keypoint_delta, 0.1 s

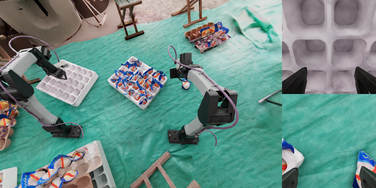R 251 661 437, 4 87 49, 100 -7 5, 73. L -629 679 432, 0 100 0, 92 0 -39, 58. Camera 788, -2 92 38, 100 2 0

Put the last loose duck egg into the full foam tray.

R538505512500526424509527424 L500500500
